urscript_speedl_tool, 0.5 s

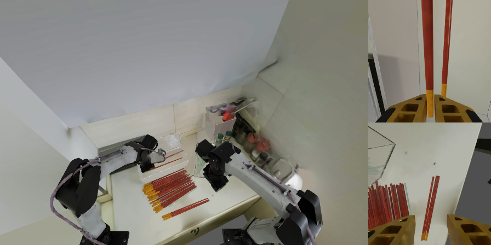R 120 675 252, 0 100 -1, 51 -1 -86, 29. L -207 789 395, -2 98 22, 40 21 -89, 5. Camera 840, -1 74 67, 100 1 0

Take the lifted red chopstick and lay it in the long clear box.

speedl(in_tool([0.000, 0.000, 0.000, 0.00, 0.00, 0.00]), a=5) # right
rq_move(172) # right
speedl(in_tool([-0.004, -0.007, -0.070, -0.02, -0.03, 0.00]), a=5) # left
rq_move(200) # left
